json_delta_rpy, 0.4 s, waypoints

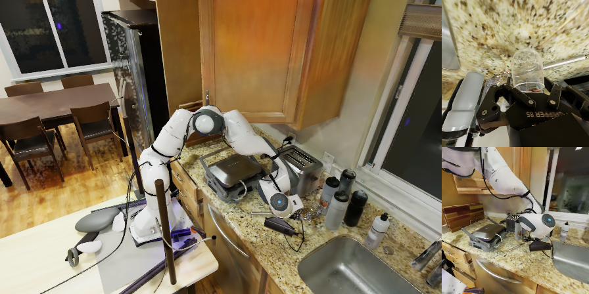R 535 -309 81, 53 30 -79, -49 87 0, 82. Camera -223 -925 1085, 44 72 -54, 85 -52 0

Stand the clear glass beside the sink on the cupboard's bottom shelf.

{"arm": {"position": {"x": -0.4, "y": -1.5, "z": 0.1}, "rotation": {"roll": 0.1, "pitch": -0.1, "yaw": -0.2}, "grip": 0.40}}
